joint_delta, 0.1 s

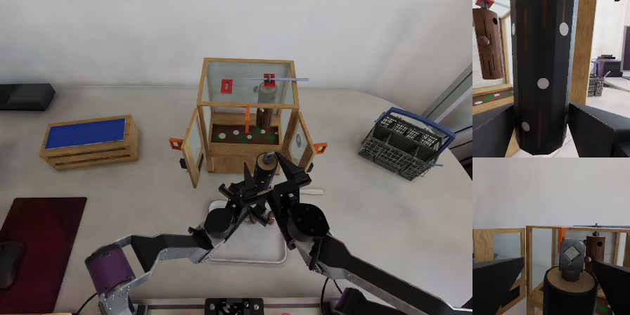R joints 50 67 36 34 28 -1, 313 -69 328, 94 34 3, 34 -94 1, 81. L joints -54 111 41 68 -13 -1, 320 -80 186, 77 -64 -1, -64 -76 -1, 52. Camera 5 1 848, 52 -1 -85, -1 -100 1

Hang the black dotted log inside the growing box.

R513473475482522497501 L501504497519503501459
